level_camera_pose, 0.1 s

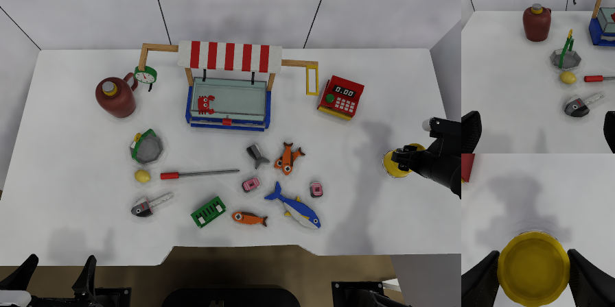R 415 637 203, 10 87 49, 98 -1 -20, 52. L -301 563 -22, 3 51 86, 100 -2 -2, 100. Camera 757, 0 95 31, 100 0 0
R604659301510587549598499480052 L425641245503551586600498498100

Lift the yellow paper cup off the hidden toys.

R611662304514586549596500473050
